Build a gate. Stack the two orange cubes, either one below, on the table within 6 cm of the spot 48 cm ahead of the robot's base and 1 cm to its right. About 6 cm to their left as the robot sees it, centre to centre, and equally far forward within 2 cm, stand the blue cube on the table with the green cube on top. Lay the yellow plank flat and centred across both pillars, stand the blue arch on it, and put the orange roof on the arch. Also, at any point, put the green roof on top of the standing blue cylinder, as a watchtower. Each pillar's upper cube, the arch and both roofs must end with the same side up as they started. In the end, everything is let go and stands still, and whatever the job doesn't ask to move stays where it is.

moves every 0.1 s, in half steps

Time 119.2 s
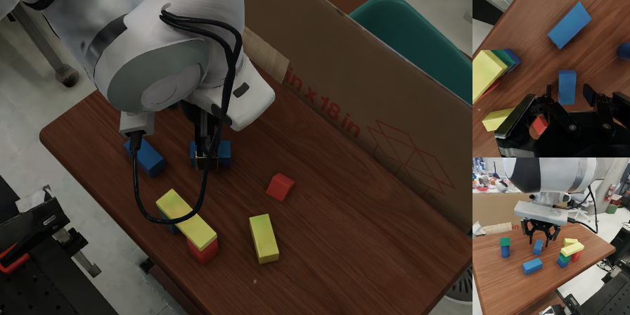C562 R486694354497600498498502600058e423548299

R506530501
R509512507504500496500
R509502509506500495500
R509500509506500495500
R509502507506500495500
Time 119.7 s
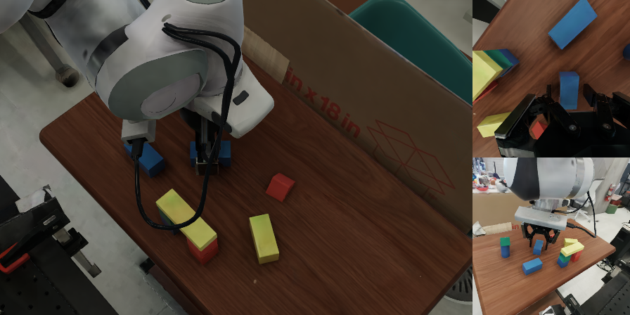C562 R486697355498600499498501600058e424550300

R506502503504500496460
R502502500502500498460
R500502498500500498460
R498502498500500498460
R498500496500500500463
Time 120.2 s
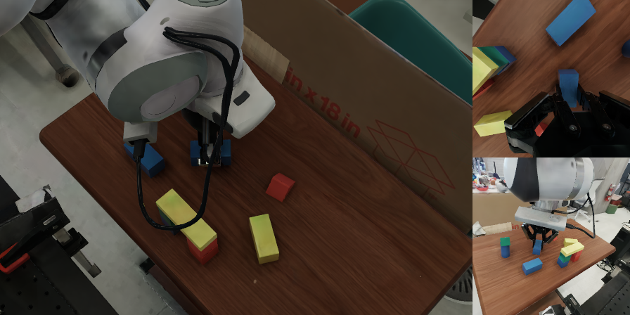C562 R487697355499600500498500600030e424550300

R496500496500500500470
R496500496500500500470
R496500496500500500470
R496500496
R496500496
R496500496
R496500496
R491478489
R484454484
R483410472498508500490
R482370466498516500490
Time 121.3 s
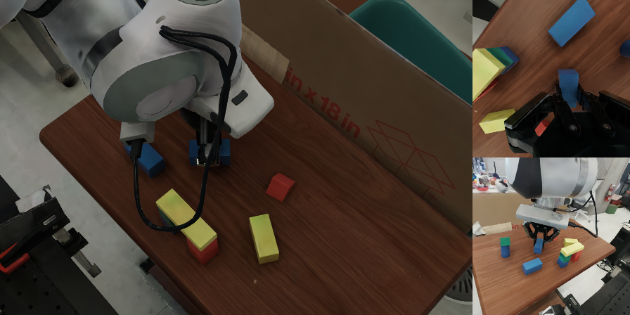C562 R487693354500600501499499600029e423547298

R477352438498540500490
R466350411496562504490
R455388380496582504490
R447424361497594506490
R444460359497594506490
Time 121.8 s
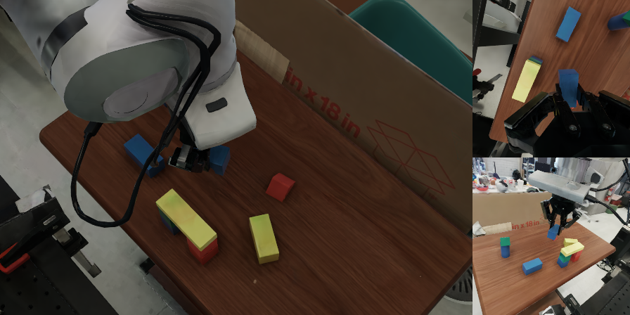C562 R486674339501600501540498591029e415532285

R447480369496592504490
R459490404498572502490
R469492435500554500490
R478490466500532500490
R484488484500518500490
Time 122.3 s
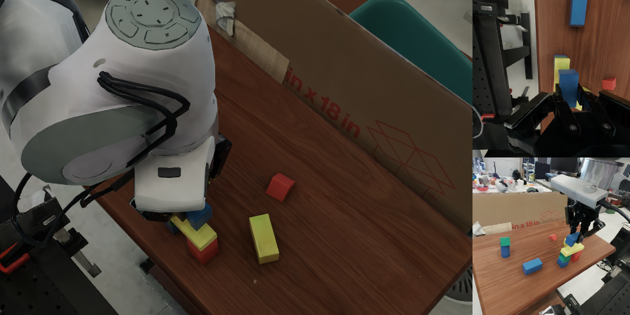C562 R481674324500600500570500571029e412527278

R489486495500510500490
R492486499500508500490
R492486499
R494486499
R494486499
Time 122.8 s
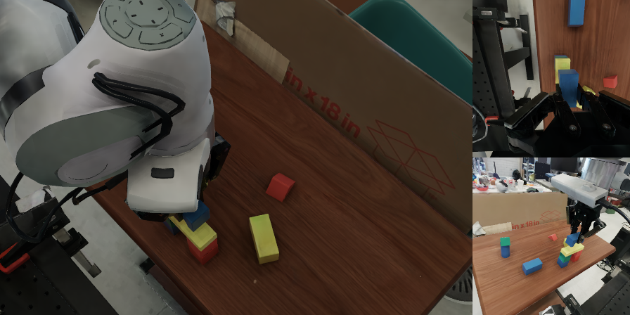C562 R481673323500600500573500568029e412526277

R494490499
R496494496
R498498496
hold
hold
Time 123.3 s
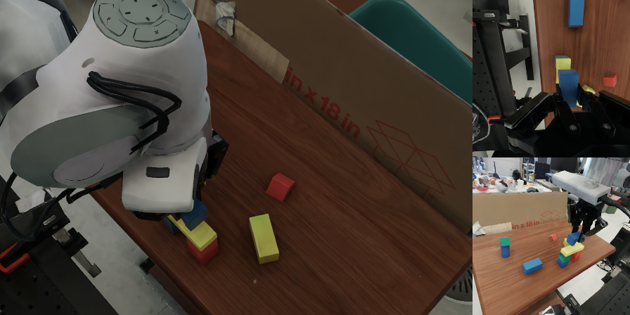C562 R480672323500600501574499567029e411525275

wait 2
R500516498
R502528498
R502540498
R504550500
R508544501
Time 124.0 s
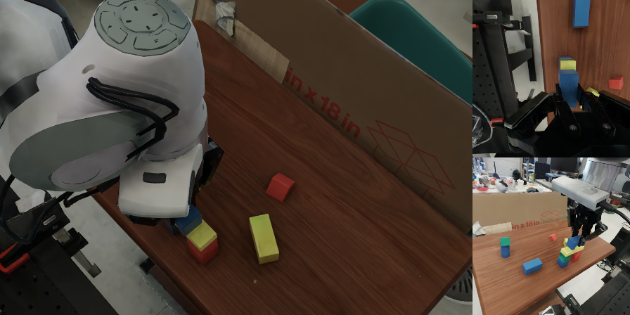C562 R478675322498600500574501567029e411526277

R516534502
R519522504
R521516508
R519512510504496498490
R519512510504496498490
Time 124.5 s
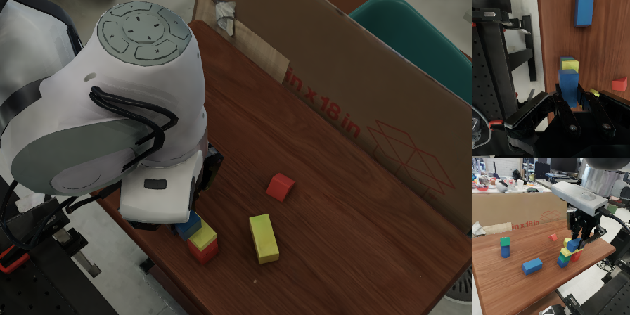C562 R478677322498600499574502567029e412527279

R517512506
R512510503
R506506501500500498520
R502502502500500498520
R498502500500500500520
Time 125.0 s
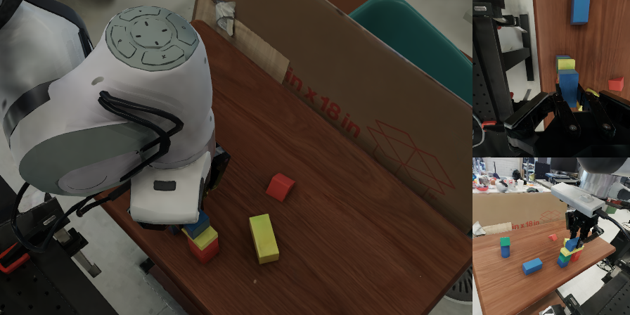C562 R480678323500600500573500568034e413528281

R498502498500500500519
R498500498500500500510
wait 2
R498496500
R498496500
R498496500
R498496500
R498496500
R498496500
R491474495
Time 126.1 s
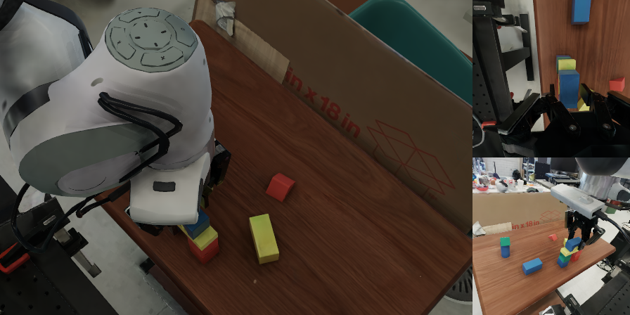C562 R480679322500600500573500568048e413528280

R485450488
R485428488500498500500
R481414488500498502500
R488432499501482506500
R497456506499468506500
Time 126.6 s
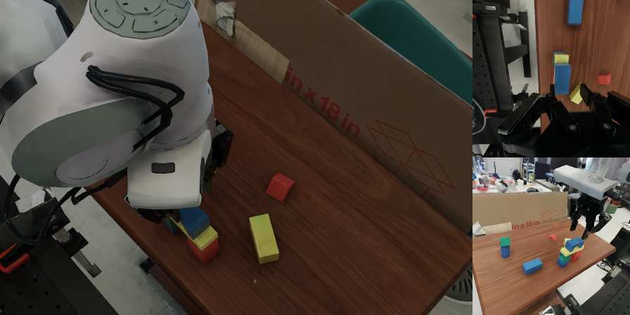C562 R482668323502600502569497572048e411524273

R518480514497442506500
R540496520494420505500
R557504528494406503500
R570510533492400503500
R571516539492396503500
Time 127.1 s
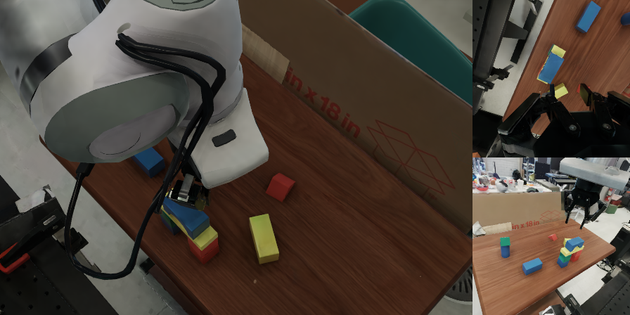C562 R489664328502600503523497597048e414525273

R571520543492396503500
R571524545492394503500
R571526545492394503500
R573552546494394505500
R573578544494394505500
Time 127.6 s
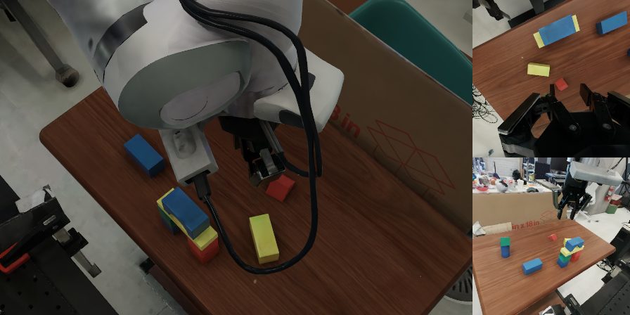C562 R502667335502600502457499590048e422532280

R571616543494400505500
R567644541494408505500
R554634538494430503500
R546614535496448502500
R531574529498468500500
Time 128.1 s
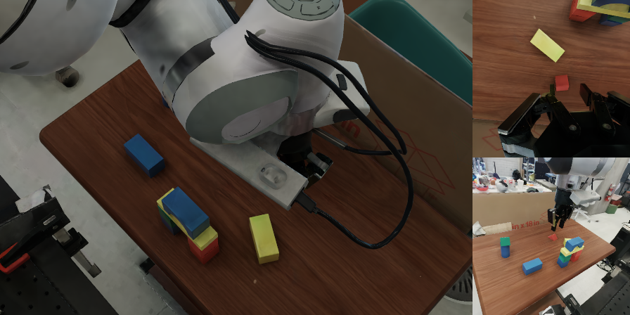C562 R510686340499600499419500559048e435546289

R522540522500482500500
R516518516502492500500
R511508511
R507508507
R505510506
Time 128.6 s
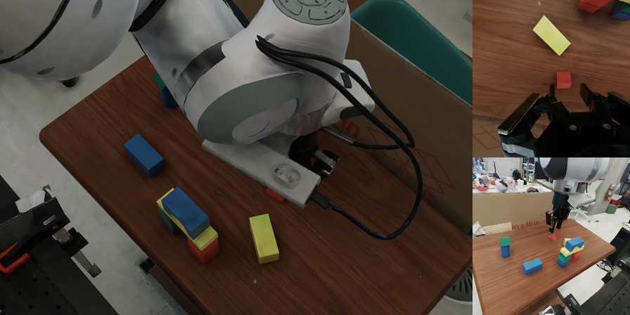C562 R512688342500600500416500555048e437549291

R502510504
R502510504
R502506502
hold
hold
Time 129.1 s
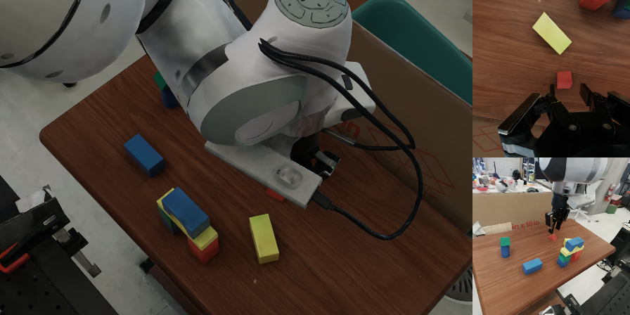C562 R513690342499600500416500555048e438551291

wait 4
R504518504
R509536509
R504552504
R498562498
R498548496
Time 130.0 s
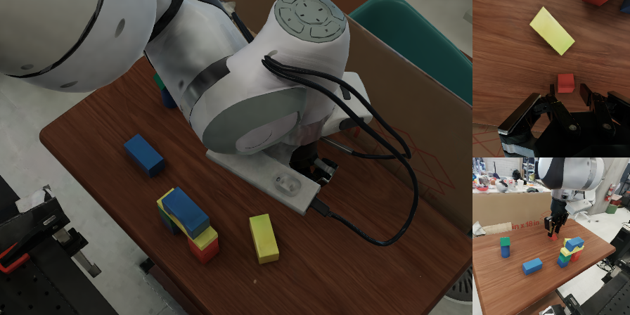C562 R513696342499600500416499555048e440554292

R498530500
R502510504
R503500506
R502498504
hold
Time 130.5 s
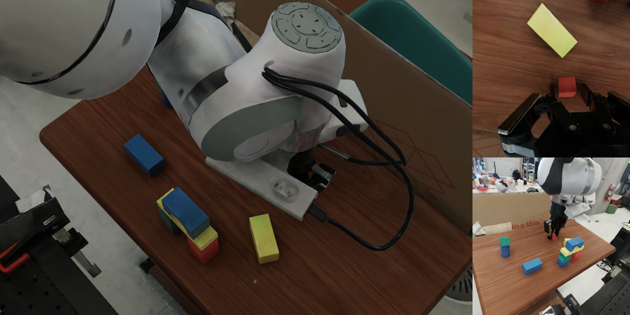C562 R513699342499600500416500555048e440556293

R500500502500500500460
R500500500500500500460
R500500500500500500460
R500500500500500500464
R500500500500500500471
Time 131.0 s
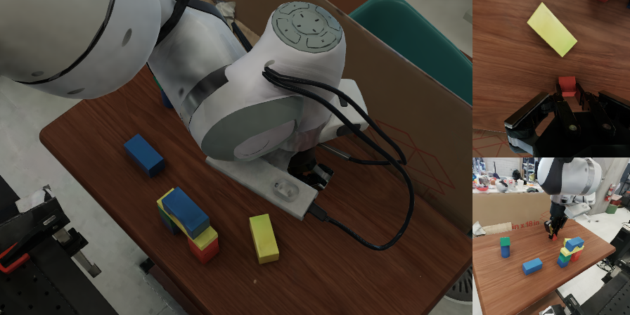C562 R513699342499600500416500555028e440555293

R500500500500500500471
R500500500500500500471
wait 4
R491478493500498500490
R482454486500496500490
R467410475500478500490
R450370465498462500490
R424338450498436500490
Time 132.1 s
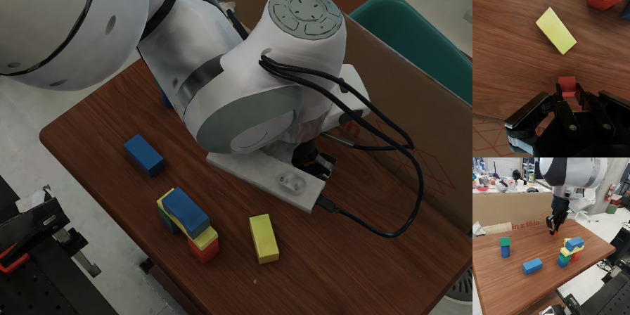C562 R512690342501600502410500544028e437549289

R400322436496416500490
R381346426494402503490
R370378420494394503490
R368426416494390503490
R372464413494390503490
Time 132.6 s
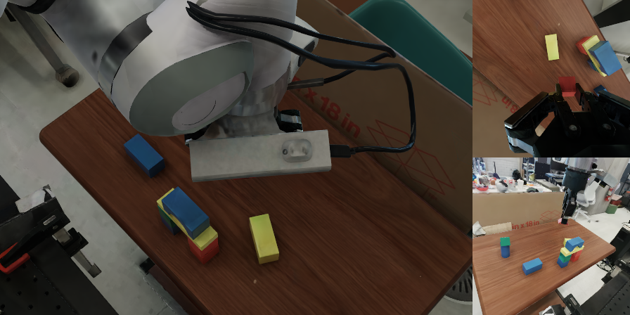C562 R496667334500600501401501483028e426530274

R386486416494396501490
R401494424498402498490
R425494440498424498490
R445492454500444498490
R466490467500466496490
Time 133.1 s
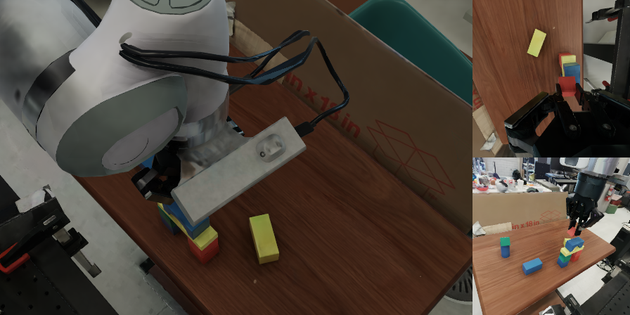C562 R483668326499600500421499439028e420524266

R479490474500480496490
R486490479498490496490
R490492481498494498490
R490492483
R492492483
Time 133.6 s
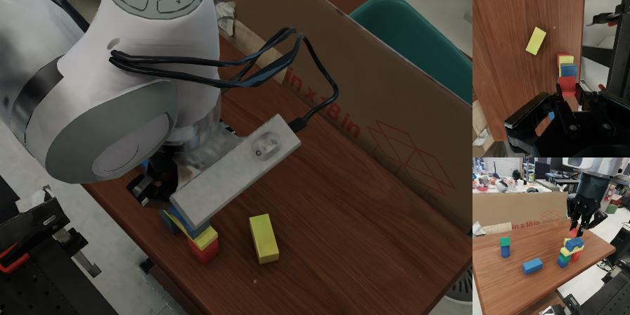C562 R481668324499600500426499433028e419523265

R492492485
R493492491
R495496494
hold
hold
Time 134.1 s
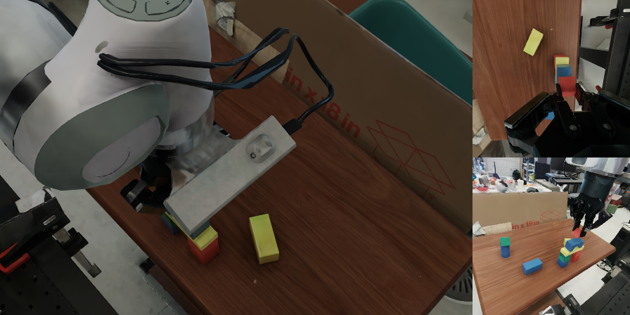C562 R480666322500600500427500432028e418522263

hold
R502502502
R502502504
R502502504
R502502504
R502502504
R502502502
R502502502
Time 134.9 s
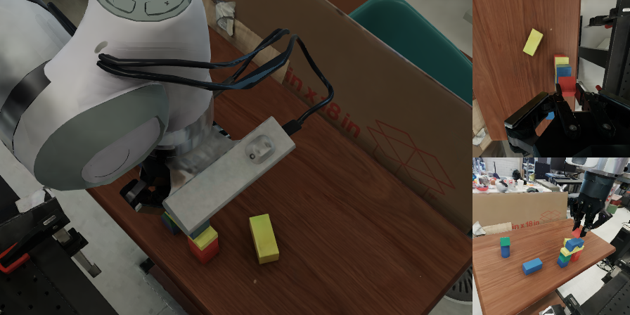C562 R480666322500600500427500432028e418522263

R502502502
R502502502
R502502502
R502502502
R502502502
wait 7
R498514500
R498528498500502500490
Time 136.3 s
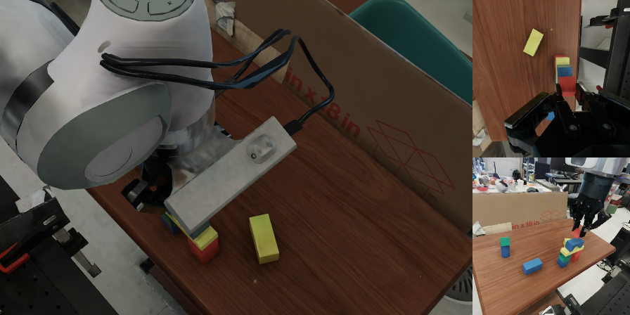C562 R480667323500600499427499432028e418522264

R498538500
R498544500
R498534502
R498520502
R500508504
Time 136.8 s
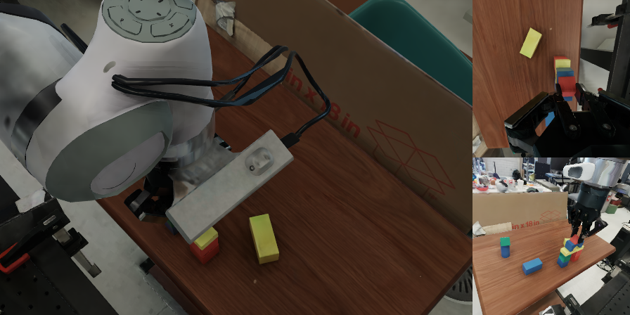C562 R480673322500600499426499432028e421525267

hold
hold
hold
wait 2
R498502500502502500520
R498502500502502500520
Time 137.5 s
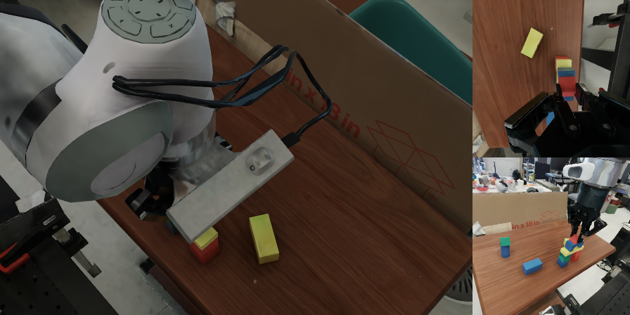C562 R480673323500600499426500433028e421525267

R496502498500500500520
R496502498500500500513
R498498498500500500505
R498496498
R498496498
R498496498
R498496498
R498496498
R498496498
R498496498
R493476493
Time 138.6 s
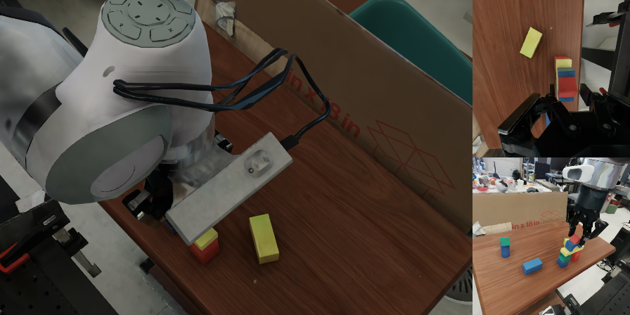C562 R480674323500600499426500433048e421525267

R487456487
R487424487
R487400487
R493386491498498502539
R497384492496498500539
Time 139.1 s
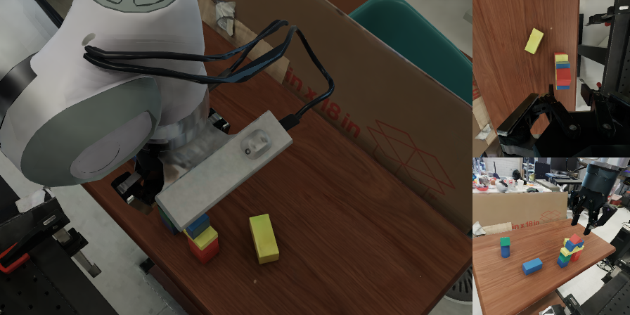C562 R479660323500600502425502433056e415520260

R501410494496498500536
R506438495494498501527
R508468495492498501519
R507488493492498501510
R507496493492498501500
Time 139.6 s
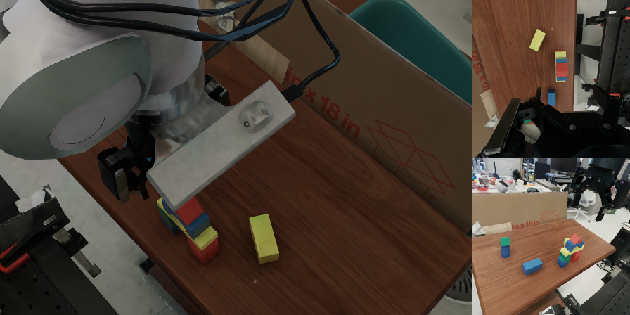C562 R479651323501600503425503433087e410518254

R507498493492498501500
R507498493492498501500
R507498493492498501500
R508498495494498501500
R506500499
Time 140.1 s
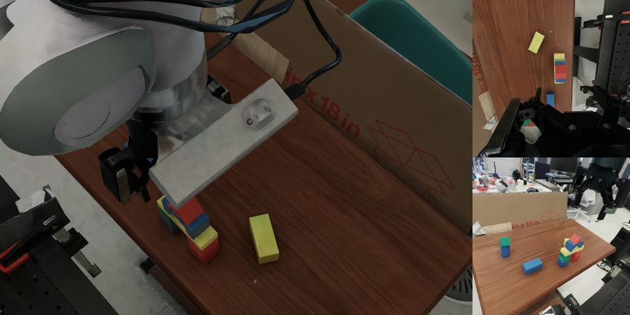C562 R479650322501600501426501433087e410518254

R504502502
R500504504
R498506504
R498504502
hold
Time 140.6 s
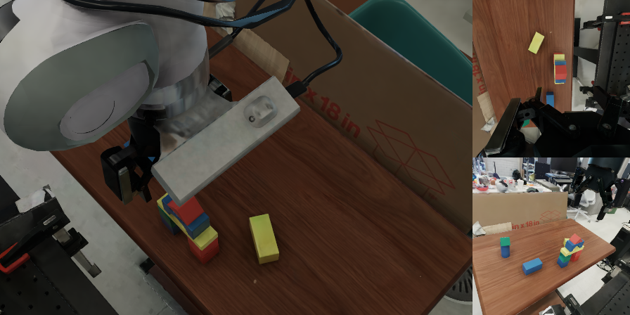C562 R480651322500600499426500432087e410518254

hold
hold
hold
hold
hold
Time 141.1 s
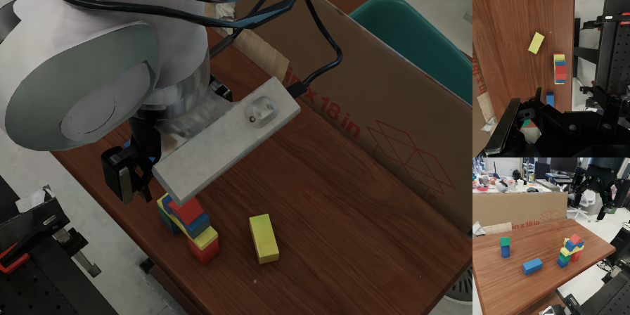C562 R480651322500600499426500433087e410518254

hold
hold
hold
hold
hold
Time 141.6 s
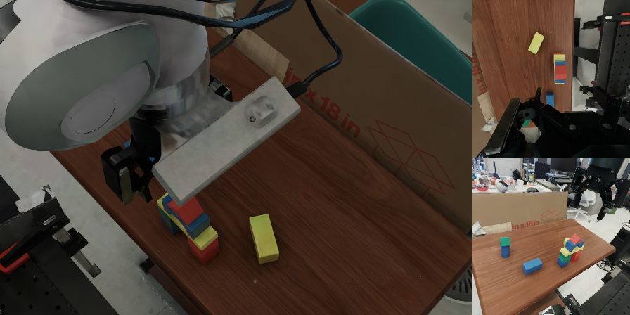C562 R480651322500600499426500433087e410518254

hold
hold
hold
hold
hold
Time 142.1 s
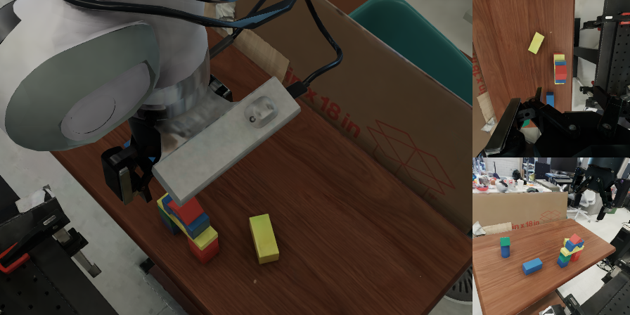C562 R480651322500600499426500433087e410518254

done
